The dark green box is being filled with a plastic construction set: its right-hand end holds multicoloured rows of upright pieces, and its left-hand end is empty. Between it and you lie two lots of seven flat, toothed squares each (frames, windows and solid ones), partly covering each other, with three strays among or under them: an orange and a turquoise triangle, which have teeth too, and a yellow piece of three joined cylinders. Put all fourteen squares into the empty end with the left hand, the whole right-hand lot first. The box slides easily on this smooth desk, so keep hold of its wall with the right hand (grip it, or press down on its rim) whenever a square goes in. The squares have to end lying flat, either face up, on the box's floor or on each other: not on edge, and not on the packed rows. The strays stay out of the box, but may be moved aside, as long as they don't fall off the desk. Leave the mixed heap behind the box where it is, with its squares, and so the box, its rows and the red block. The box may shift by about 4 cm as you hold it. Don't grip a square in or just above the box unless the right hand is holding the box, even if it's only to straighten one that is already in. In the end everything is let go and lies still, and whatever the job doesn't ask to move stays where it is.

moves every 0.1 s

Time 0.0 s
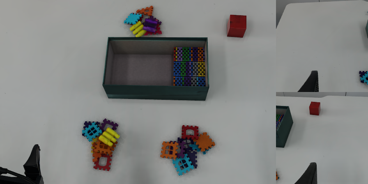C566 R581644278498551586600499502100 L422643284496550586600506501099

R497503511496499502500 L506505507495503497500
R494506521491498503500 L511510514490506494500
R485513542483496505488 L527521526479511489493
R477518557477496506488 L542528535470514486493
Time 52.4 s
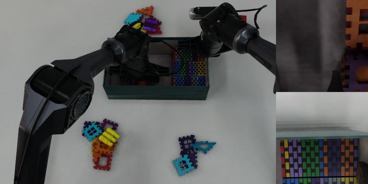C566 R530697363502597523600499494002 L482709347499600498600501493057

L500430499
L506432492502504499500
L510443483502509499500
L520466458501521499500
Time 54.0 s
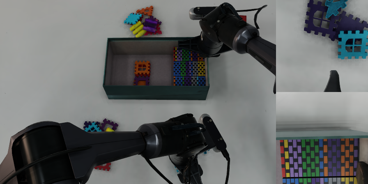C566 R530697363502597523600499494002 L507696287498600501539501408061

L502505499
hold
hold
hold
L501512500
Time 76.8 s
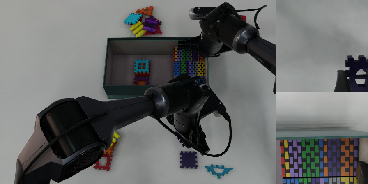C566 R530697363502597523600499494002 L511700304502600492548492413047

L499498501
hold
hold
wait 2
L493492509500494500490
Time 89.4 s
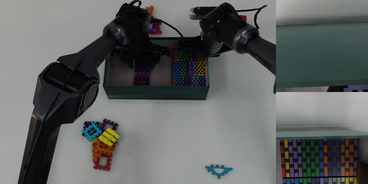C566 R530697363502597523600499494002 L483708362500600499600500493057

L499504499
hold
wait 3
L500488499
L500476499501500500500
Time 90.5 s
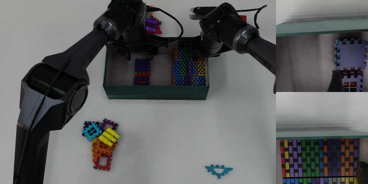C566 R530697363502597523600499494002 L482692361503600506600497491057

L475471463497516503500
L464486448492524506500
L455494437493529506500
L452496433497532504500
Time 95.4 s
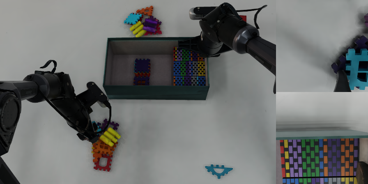C566 R530697363502597523600499494002 L444711311511598482560479423047

L500501498499500500489
L500501498499500500489
L500489499
L499478500
L504468503500492502490
L508461509504484504490
L508466513506482505490
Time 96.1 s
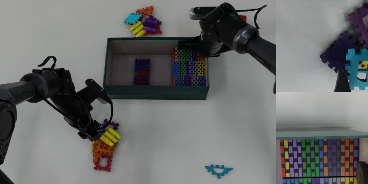C566 R530697363502597523600499494002 L446704310510598481568479429047

L506473512505484504490
L503482509504490503490
L500487508504495502490
L499490508504498501490
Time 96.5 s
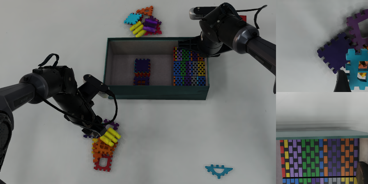C566 R530697363502597523600499494002 L448700311509598483575482437047

L498491508504500500490
L498491508504500500490
L498491508504500500490
L498493506
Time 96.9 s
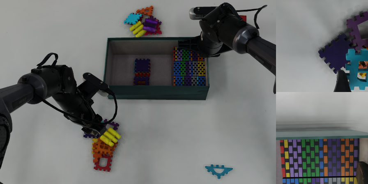C566 R530697363502597523600499494002 L448699312510598485575483436047

L498496504
L498498502
hold
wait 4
L507492507500496501490
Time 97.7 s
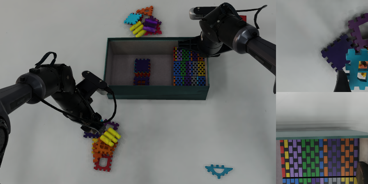C566 R530697363502597523600499494002 L448698313509599486576484437047

L514484514501492502490
L529472529502486503490
L541464539502482504490
L551470549503474506490
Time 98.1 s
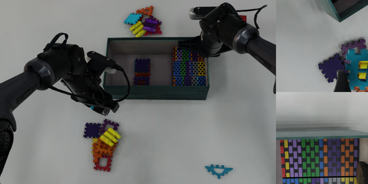C566 R530697363502597523600499494002 L455689322509599491583488446047

L555483553502469507490
L553496551501468508490
L550502549501470508490
L540511538501476506490
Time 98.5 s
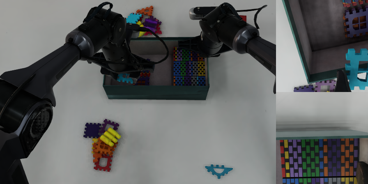C566 R530697363502597523600499494002 L473684340503600498597496477047

L531518528501481505490
L519537513500489503490
L511552503499495503490
L505557498
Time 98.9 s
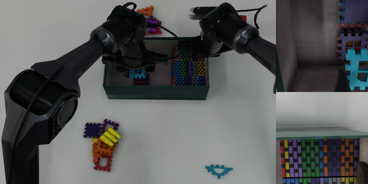C566 R530697363502597523600499494002 L481694346499600498600501494047

L504555498
L504543497
L504532498
L503521498
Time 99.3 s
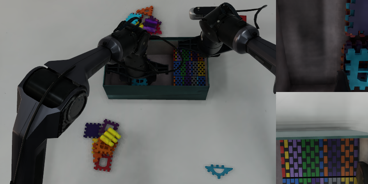C566 R530697363502597523600499494002 L481705346498600498600502494047

L503515497
L502511497499501500514
L502510496499501500511
L502509496499501500507
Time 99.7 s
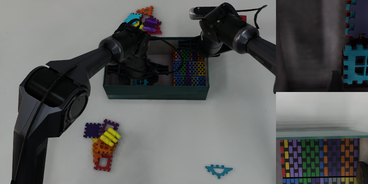C566 R530697363502597523600499494002 L481706347498600499600501494057

L502509496
L502509496
L502507497
L502505497
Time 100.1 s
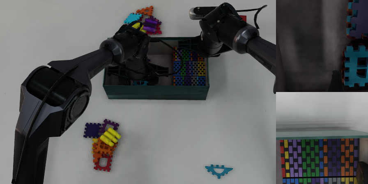C566 R530697363502597523600499494002 L481708346498600498600502494057

L502502498
hold
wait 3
L500488500
L500477500
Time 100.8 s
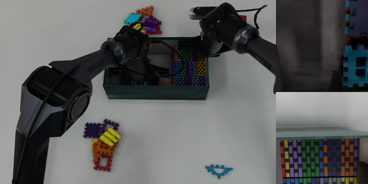C566 R530697363502597523600499494002 L481708346498600498600502494057

L499456499
L500437500
L497438494502503500500
L494447486502507502500
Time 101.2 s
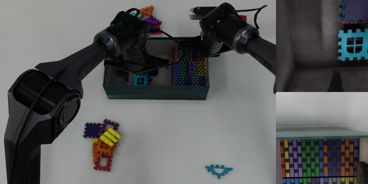C566 R530697363502597523600499494002 L481695345498600498600502493057

L484467466500516510500
L475483448498523517500
L467493435498530523500
L464496431498533525500
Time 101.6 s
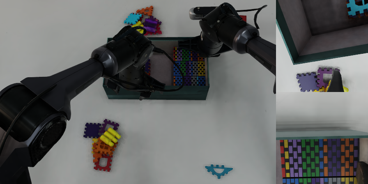C566 R530697363502597523600499494002 L474688328481598499593518467057

L466496439499531523500
L470496447501529521500
L476502462498520516500
L481510472496513513500
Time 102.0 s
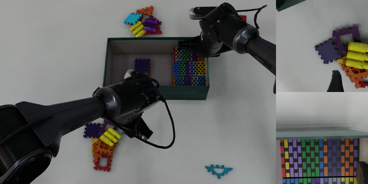C566 R530697363502597523600499494002 L466689311463593506574534441057

L488512485496505508500
L492512492498503506500
L495508497499501503500
L497504500
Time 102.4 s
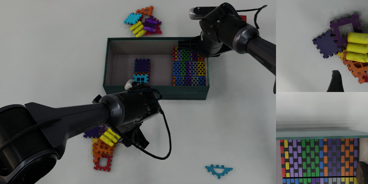C566 R530697363502597523600499494002 L463692307457590505569536437057

L497501501
L497500501
L497500501
L498499502
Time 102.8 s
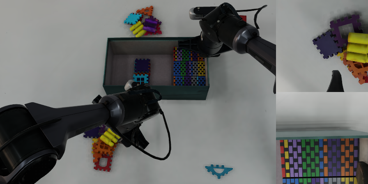C566 R530697363502597523600499494002 L463693307457590505568536437057

L498499501
hold
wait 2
L499501500501493500505
L498503500502487500505
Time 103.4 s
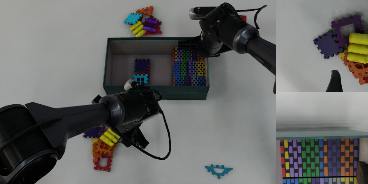C566 R530697363502597523600499494002 L463693308457590505570537439060

L498505500503478499500
L499506499504471497500
L501506499504466496500
L502506499505464496500
